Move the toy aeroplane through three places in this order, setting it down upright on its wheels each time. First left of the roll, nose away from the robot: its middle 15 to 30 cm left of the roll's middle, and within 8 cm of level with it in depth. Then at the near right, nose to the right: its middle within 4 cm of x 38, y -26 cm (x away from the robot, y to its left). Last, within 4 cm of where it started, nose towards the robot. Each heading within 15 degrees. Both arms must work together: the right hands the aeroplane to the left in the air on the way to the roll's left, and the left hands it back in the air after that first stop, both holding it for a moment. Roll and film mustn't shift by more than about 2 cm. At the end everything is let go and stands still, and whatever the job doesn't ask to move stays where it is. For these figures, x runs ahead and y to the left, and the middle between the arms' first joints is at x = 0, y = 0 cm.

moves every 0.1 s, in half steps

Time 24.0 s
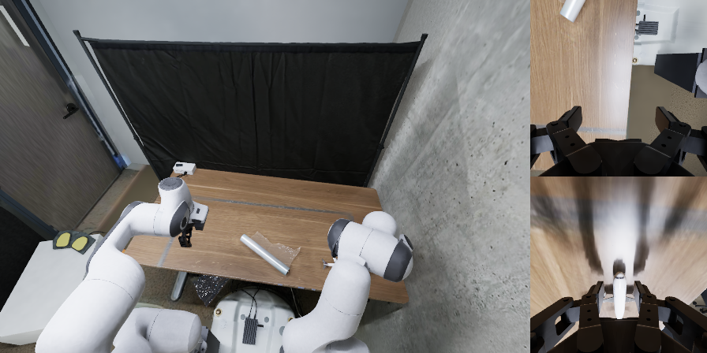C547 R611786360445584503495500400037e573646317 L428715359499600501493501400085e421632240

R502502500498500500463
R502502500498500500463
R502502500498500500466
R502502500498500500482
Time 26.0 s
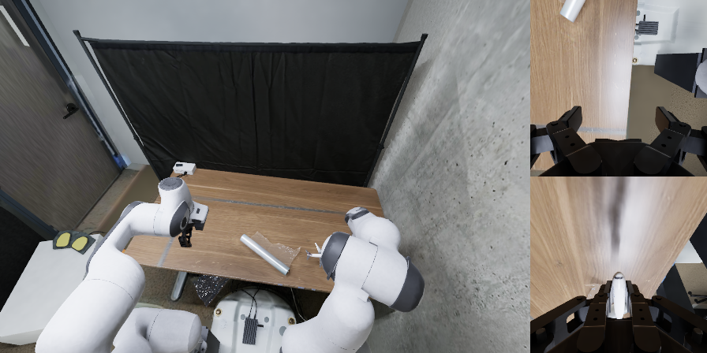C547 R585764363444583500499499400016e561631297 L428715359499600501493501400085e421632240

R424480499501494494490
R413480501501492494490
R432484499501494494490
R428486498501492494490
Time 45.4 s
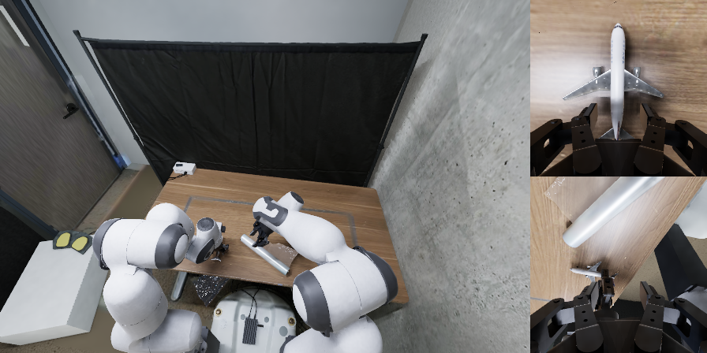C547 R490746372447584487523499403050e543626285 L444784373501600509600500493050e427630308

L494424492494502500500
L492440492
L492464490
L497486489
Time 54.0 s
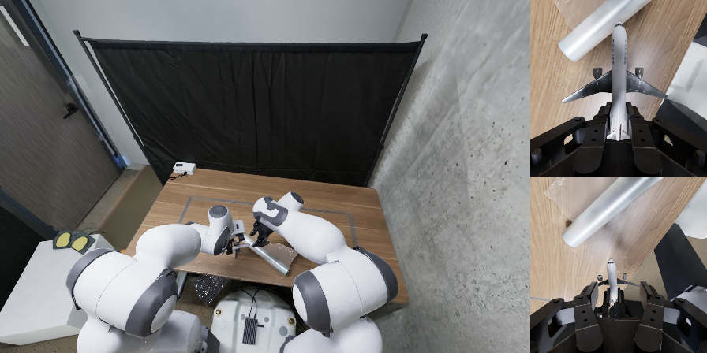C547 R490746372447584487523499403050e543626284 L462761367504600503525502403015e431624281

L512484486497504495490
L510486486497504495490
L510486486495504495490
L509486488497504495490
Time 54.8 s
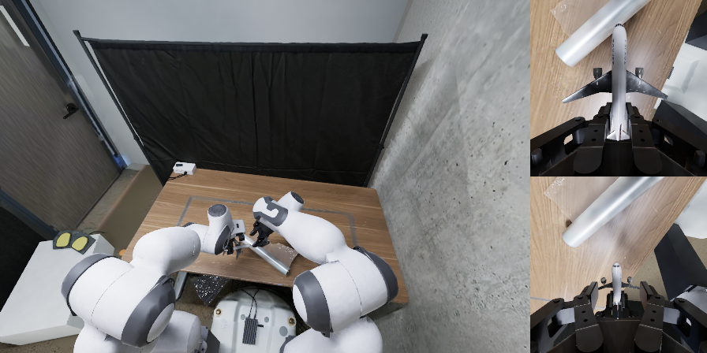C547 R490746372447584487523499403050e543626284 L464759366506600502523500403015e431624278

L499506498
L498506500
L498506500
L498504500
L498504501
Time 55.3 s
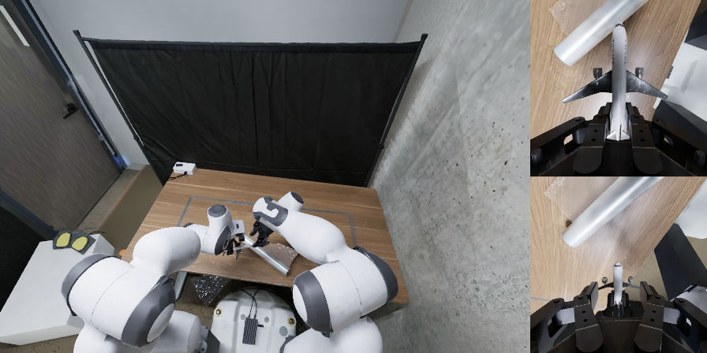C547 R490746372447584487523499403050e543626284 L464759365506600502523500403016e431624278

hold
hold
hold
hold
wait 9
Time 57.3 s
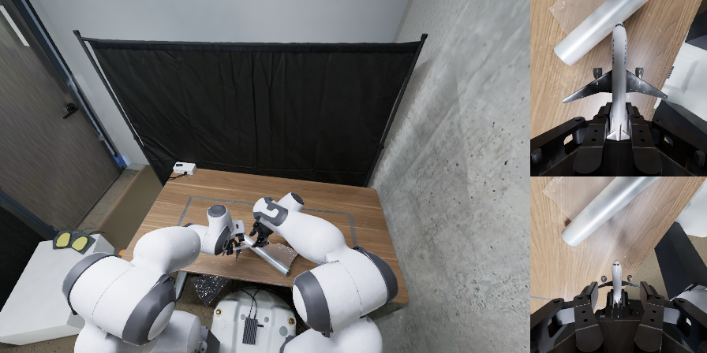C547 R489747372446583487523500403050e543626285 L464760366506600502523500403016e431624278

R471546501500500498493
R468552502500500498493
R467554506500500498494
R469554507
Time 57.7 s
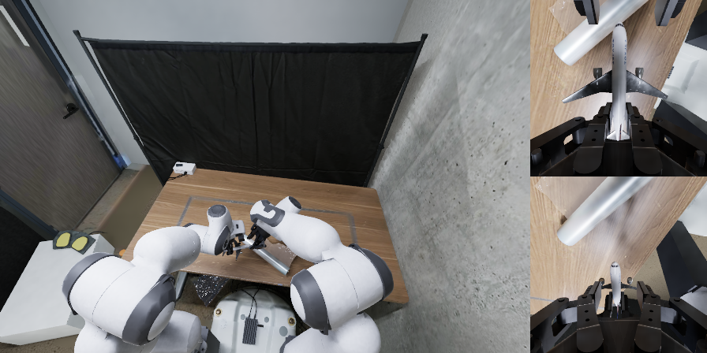C547 R486751370445583488522501402043e541626286 L464760366506600502523500403016e431624278

R475546508
R477542509499498496494
R477536509501498496494
R475534510500498498495
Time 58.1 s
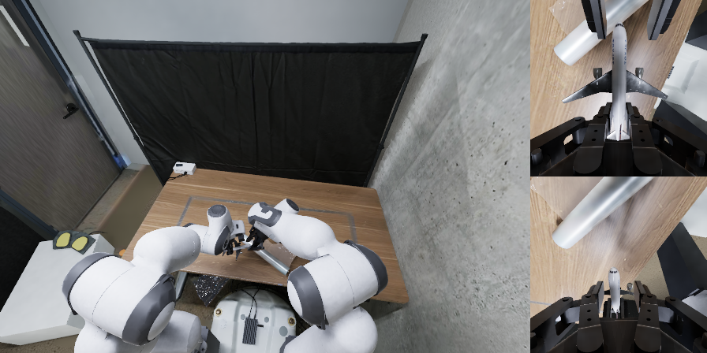C547 R485754370446583488522500403037e540627289 L464760366506600502523500403016e431624278

R475536510
R475536510
R479532511
R483528512
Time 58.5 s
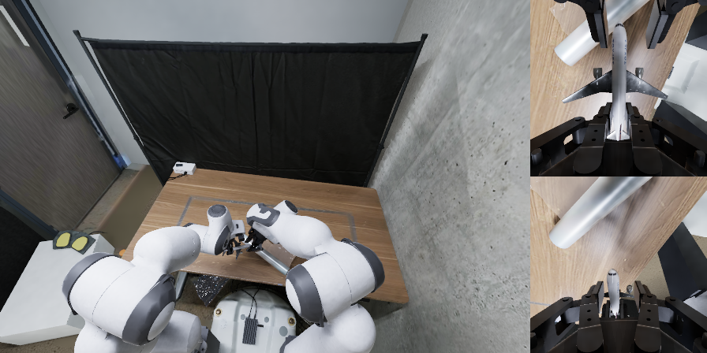C547 R483756369446583488523500403037e539628290 L464759366506600502523500403016e431624278

R484522513
R484520515
R484520515
R484520515
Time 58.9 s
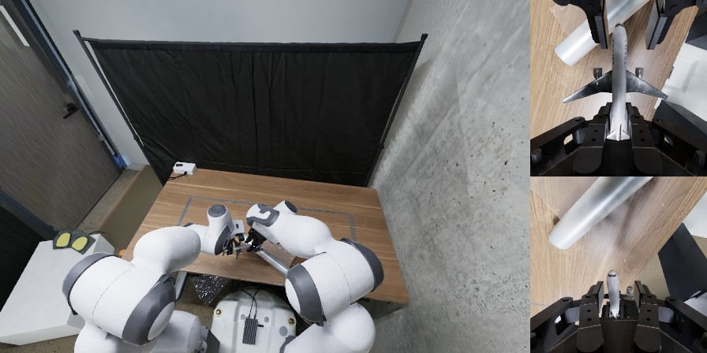C547 R483757370446583488523500403037e539628290 L464759366506600502523500403016e431624278

R484518513
R487514511
R492508508
R497502505
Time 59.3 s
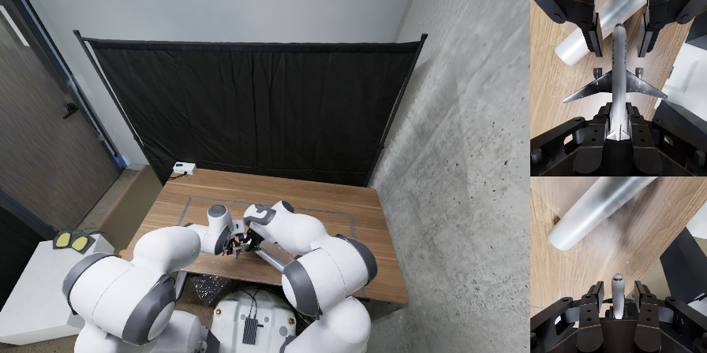C547 R481759371447584487523500403037e537629293 L464759366506600502523500403016e431624278

R501496502
R502494499
R503494497
R503494497
R503494497
R503494497
R503494497
R503494497
R503494497
R503494497
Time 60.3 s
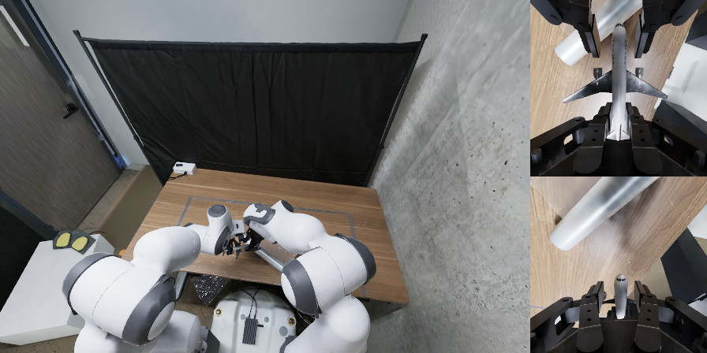C547 R481759372447584487523500403037e537629294 L464759366506600502523500403016e431624278

R503494497
R505496495
R505498495
R506500493
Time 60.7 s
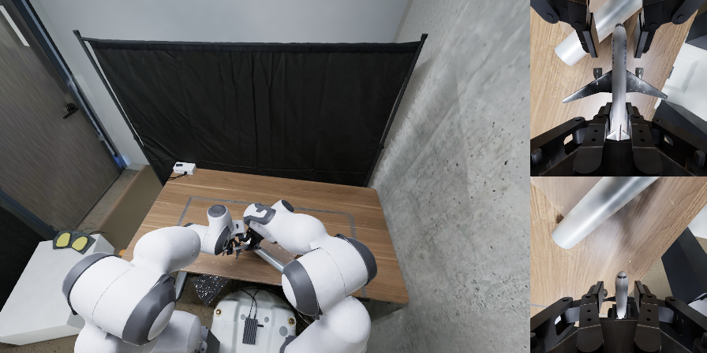C547 R481758372446584488523501403037e537629293 L464759366506600502523500403016e431624278

R505502495
R503502497
hold
hold
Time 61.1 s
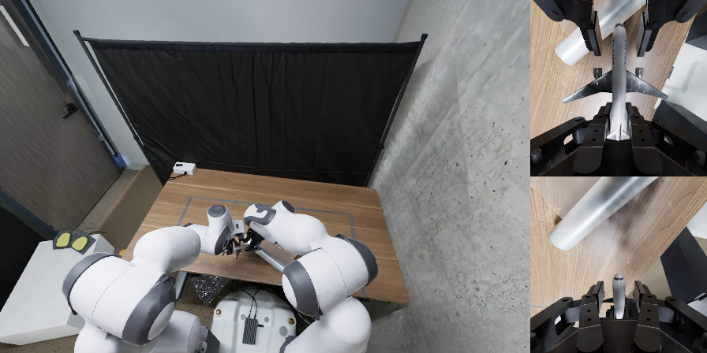C547 R481759371447584488523500403037e537629293 L464759366506600502523500403016e431624278

hold
hold
R500500500500500500463
R500500500500500500463
R500500500500500500466
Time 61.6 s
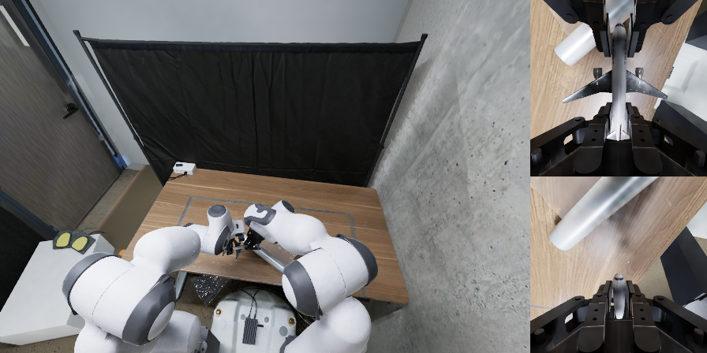C547 R481759371447584488523500403017e537629293 L464759366506600502523500403016e431624278

R500500500500500500482
R500500500500500500484
R500500500500500500484
R500500500500500500484
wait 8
L500498498500500500534
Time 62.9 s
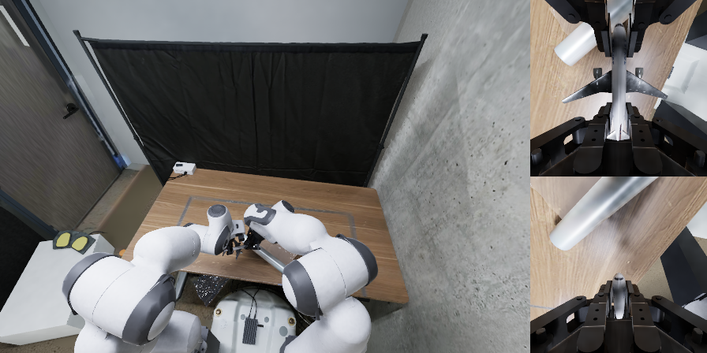C547 R481759371447584488523500403016e537629293 L464759366506600502523500403016e431624278

L500498498500500500534
L500498498500500500534
L502498500500500500524
L496468501500500500513
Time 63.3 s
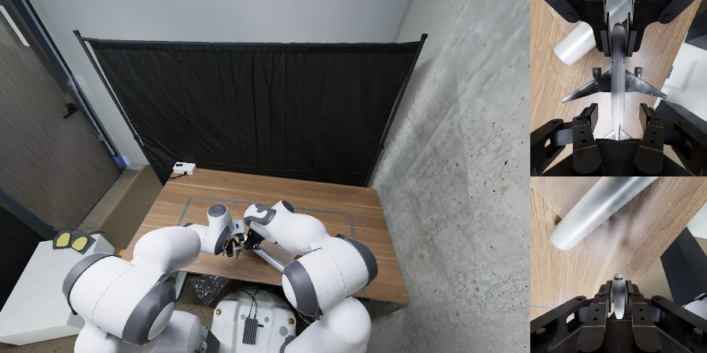C547 R481759371446584488523500403016e537629293 L464759365506600501523500403049e430624278

L491438502
L489438501
L473426501
L455424497
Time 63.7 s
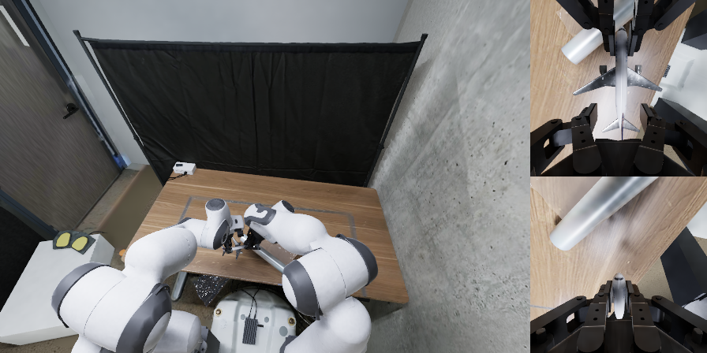C547 R481759371446584488523500403016e537629293 L462751366507600500523498403050e429624272

L442422494
L450438496
R515496500 L437448497
R531492500 L424456498
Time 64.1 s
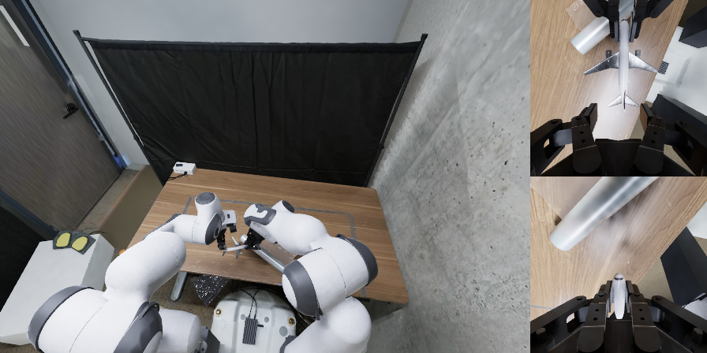C547 R482759371446584488523500403016e538629293 L456743366508600500523498403050e427624264

R545490501 L410460498
R544488499 L420470497
R555486495 L417474496
R565486494500498498490 L413478495
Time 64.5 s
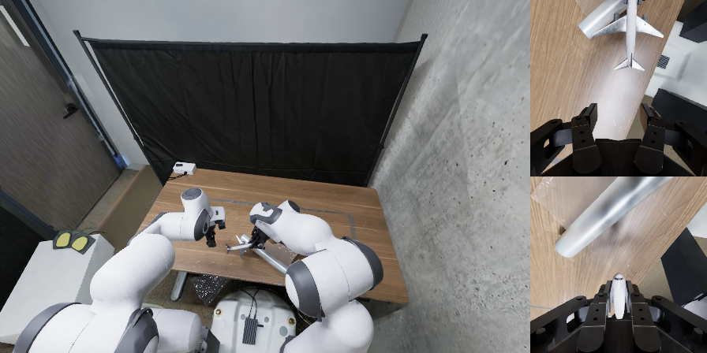C547 R488757372445583489521500402016e540628291 L444737367508600500523498403050e426625259

R577484490 L403480494
R564488491 L421486495
R573486489500498498490 L429490495
R580486487499500498490 L438494493
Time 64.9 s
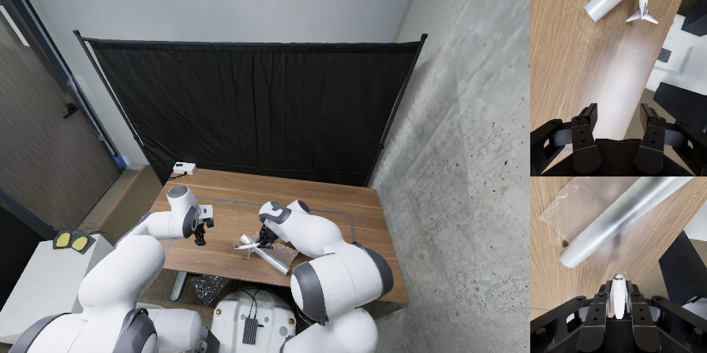C547 R497756372445583490519500402016e543627288 L433735367508600500523499403050e426626256

R593486484499502496490 L438496493
R576488486 L451496492
R580488485500502498490 L465496493
R582488484500502498490 L479498493
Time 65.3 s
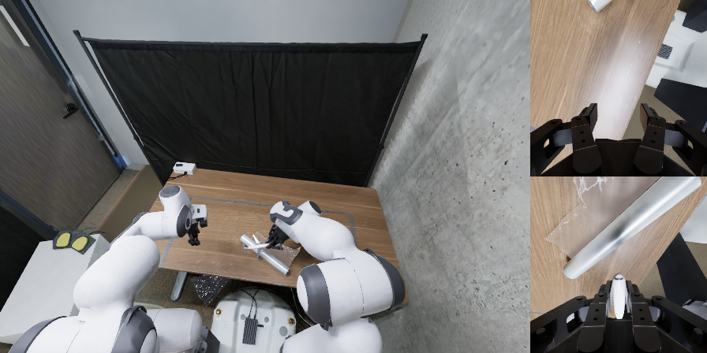C547 R508754371446583491516500401016e546626285 L428735367508600500523498403050e425626256

R593490482500504498490 L487498493
R579492483 L489498493
R583492482500504498490 L489498493
R585494480500504498490 L491498494
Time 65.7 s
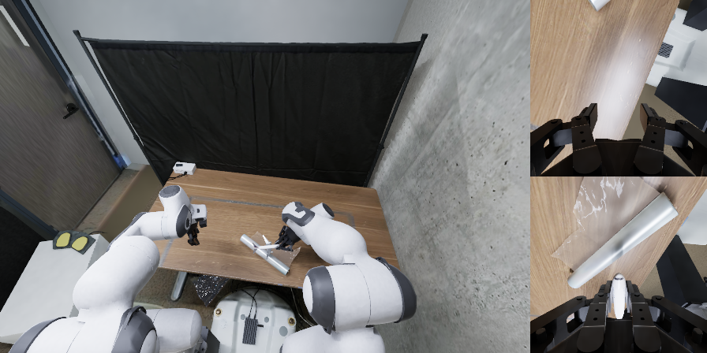C547 R520754369445583494512500401016e549625282 L427734367508600501523499403050e425626256

R594496480501506496490 L494500492
R579496483 L496502493
R581498481500504498490 L499504496
R583502480499504498490 L500502498
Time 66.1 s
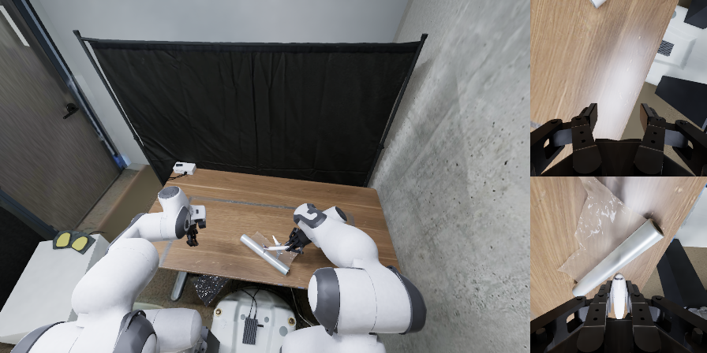C547 R532753367445584497507500400016e551625279 L426734366507600501523500403050e426626254

R592504478499506498490
R577504480
R580510479500504498490
R582514479500504498490
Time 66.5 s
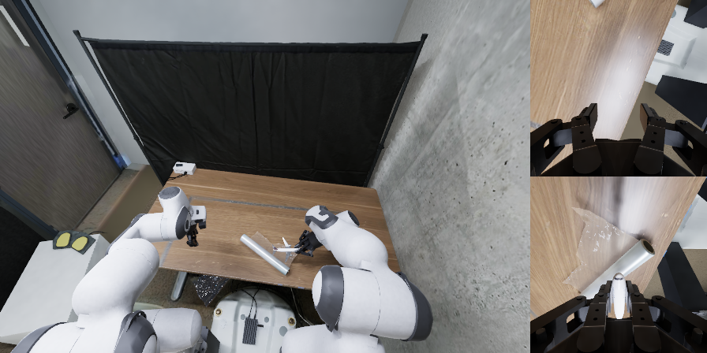C547 R544755365445584500501500400016e553625278 L426734366506600501523500403050e426626254

R590518477500506498490
R577516480
R579526481499504498490
R581538481497502495490
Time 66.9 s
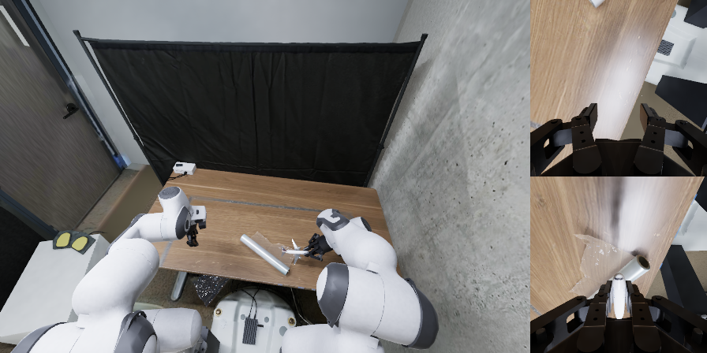C547 R555756362445583504496502400016e555625278 L426734366506600501523500403050e426626254

R587550481497502495490
R576550484495502495490
R576564486495502495490
R572576491495502495490
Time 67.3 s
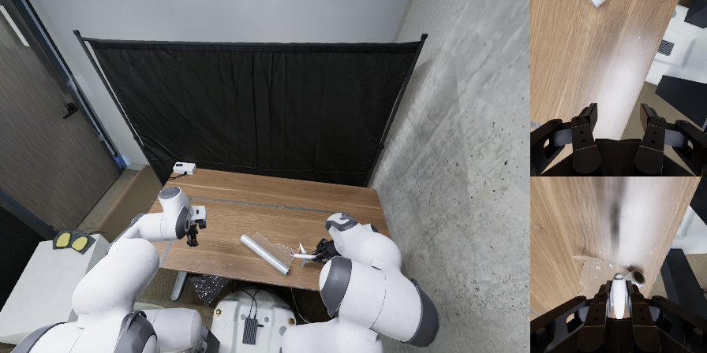C547 R564761359445583506492502400016e557625281 L426734366506600501523500403050e426626254

R576586494495502495490
R570596501
R562598507
R553592511
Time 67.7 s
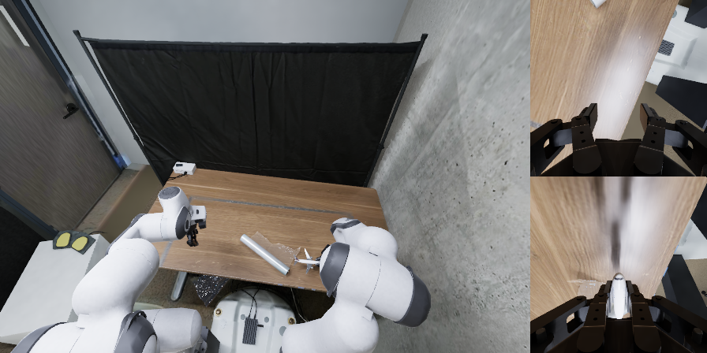C547 R571771356445583506490501400016e559628290 L426734366506600501523500403050e426626254

R540572514497496495490
R533564517
R527554517
R524550518
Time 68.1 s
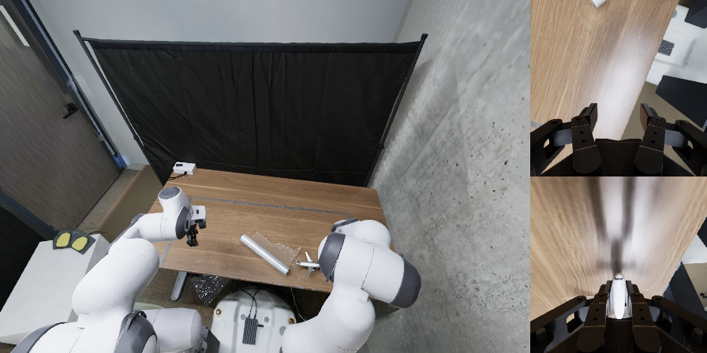C547 R574778356446584505491500400016e560631298 L426734366506600501523500403050e426626254

R523548516
R521546516
R519544515
R519544515
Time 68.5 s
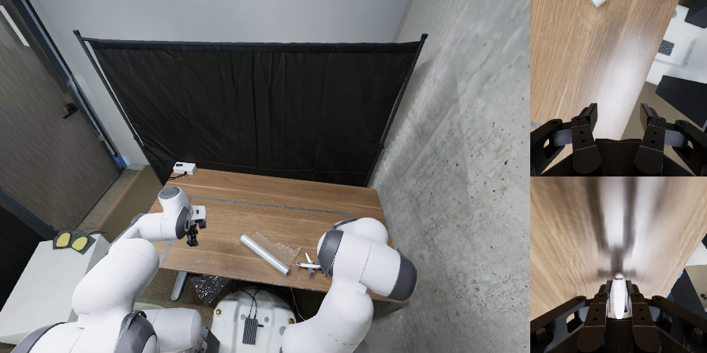C547 R574781356446584505491500400016e560633301 L426734366506600501523500403050e426626254

R516544517
R516540517
R516534517
R517530515
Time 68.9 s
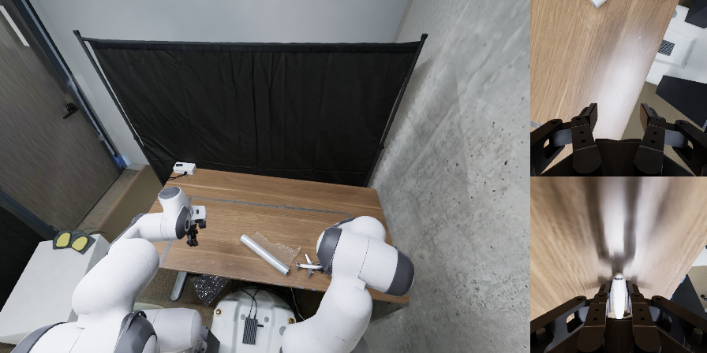C547 R574783356446584505491500400016e561634304 L426734366506600502523500403050e426626254

R517526515
R517524515
R515522514
R510518509
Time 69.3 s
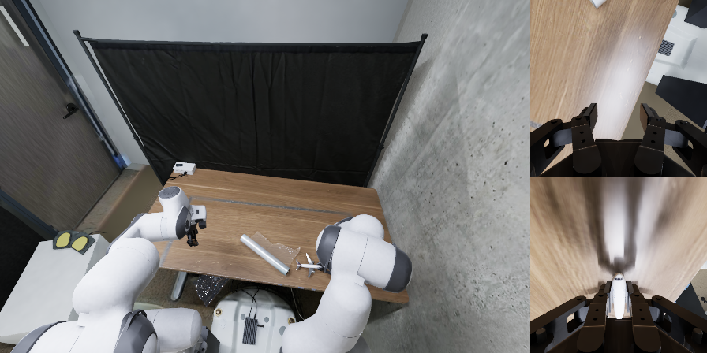C547 R576785357447584505492500400016e561635306 L426734366506600501523500403050e426626255

R505510505
hold
hold
hold
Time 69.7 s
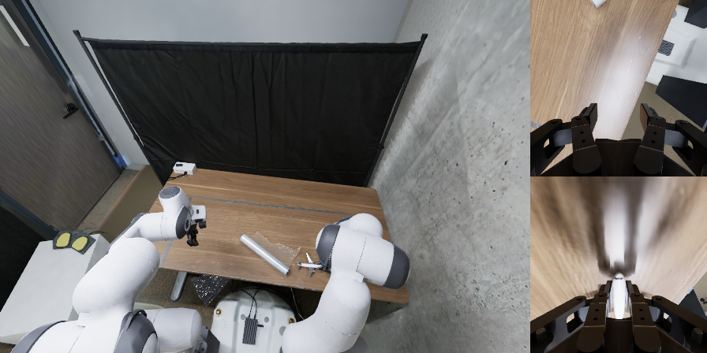C547 R577786358447585504492500400016e561636308 L426734366506600501523500403050e426626255

R499500496
R499500496
R499500496
R499500496
R499500496
R499500496
R499500496
R499500496
R499500496
R499500496
R499500496
R499500496
R499500496
R499500496500500500534
R499500496500500500534
R499500496500500500534
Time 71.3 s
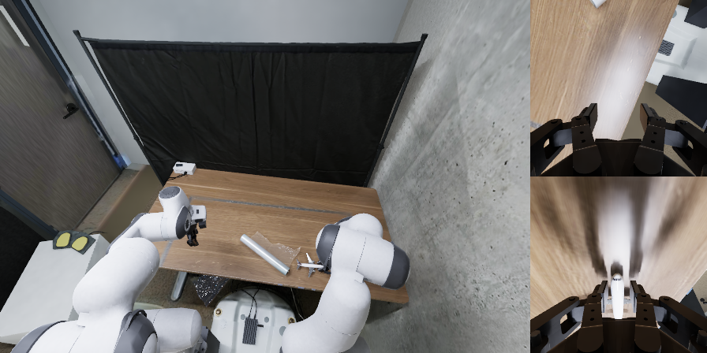C547 R577787358447585504492500400028e561636308 L426734366506600501523500403050e426626255

R498496500500500500523
R499470506501500494510
R500444510501500488500
R489428510499500473500
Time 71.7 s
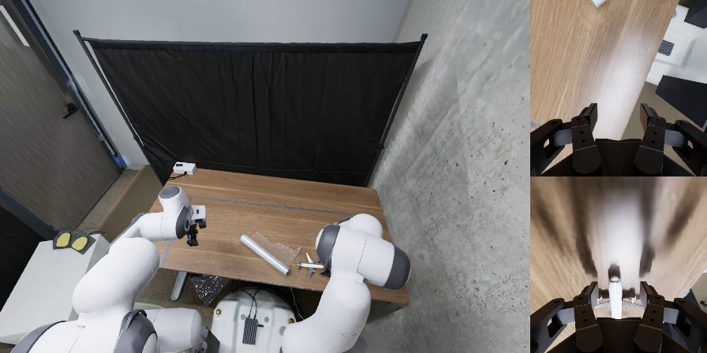C547 R578786357450587503492500400050e561635306 L426734366506600501523500403050e426626255

R473416508497500462500
R455416505497502454500
R442422500500502452500
R437436497500502451500
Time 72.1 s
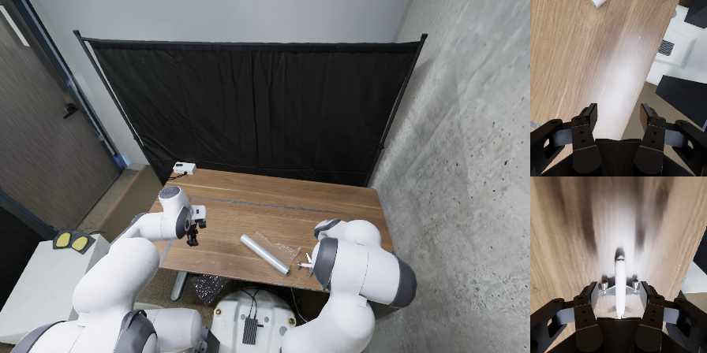C547 R575778359472596500493498400050e555629294 L426734366506600501523500403050e426626255

R437450495500502451500
R439460497500502452500
R440468499501502453500
R444476500501504455500
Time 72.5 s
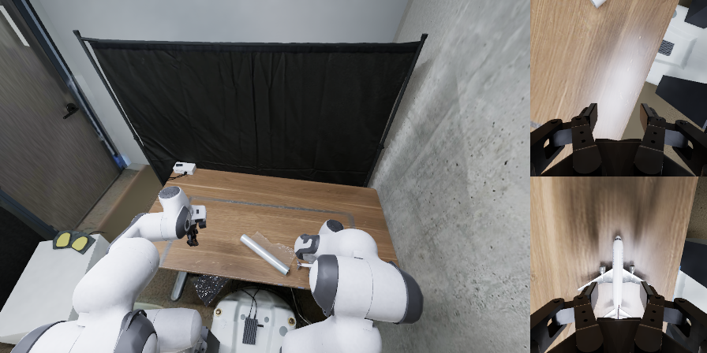C547 R567774359498600498494498400050e552626285 L426734366506600501523500403050e426626255

R450480502502504459500
R458484502502504466500
R472488503503504472500
R485492500501504478500
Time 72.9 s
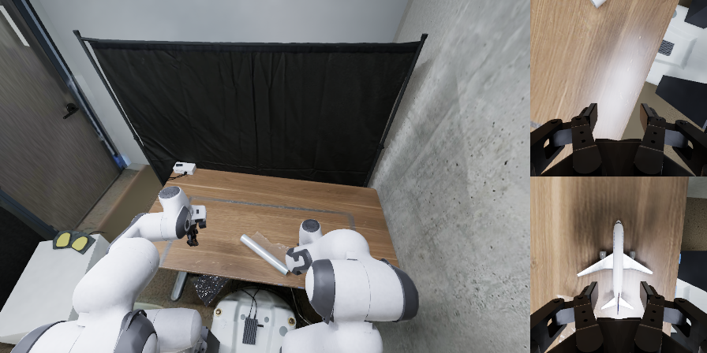C547 R559774359515599498495499400050e550626284 L426734366506600501523500403050e426626255

R494494500501506480500
R497496503501506482500
R497500505501506482500
R494502507499504481500
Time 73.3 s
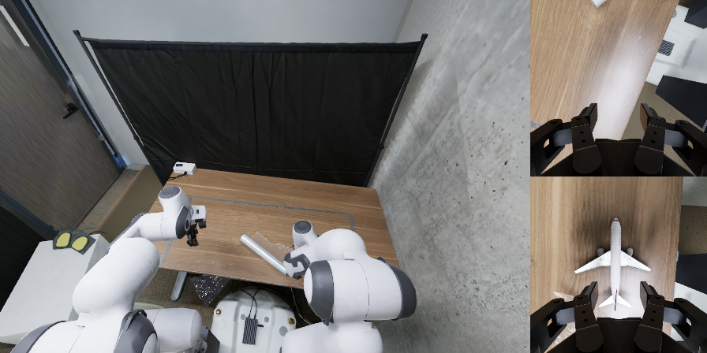C547 R557774358521598498494500400050e549626284 L426734366506600501523500403050e426626255

R498502510500504484500
R501500513499504487500
R504498516500504490500
R508496517500504492500
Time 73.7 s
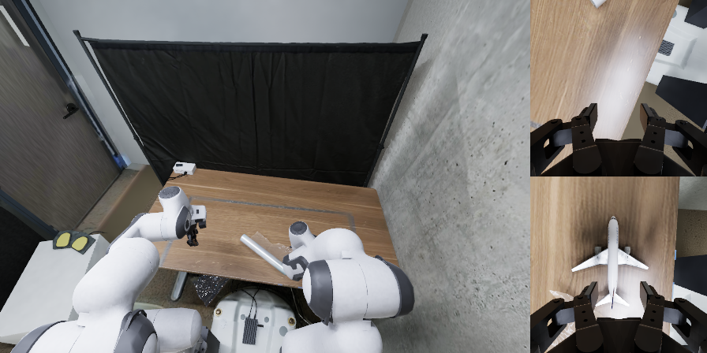C547 R556775357524597498494499400050e549626285 L426734366506600501523500403050e426626255

R508496517500504492500
R508496517500504492500
R504498516500504492500
R501500511501504494500
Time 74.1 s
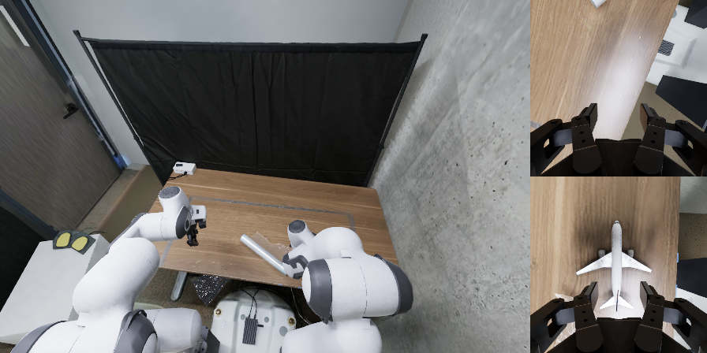C547 R557774359526596498493499400050e549626285 L426734366506600501523500403050e426626255

R501502504
R500502500
hold
R503498497
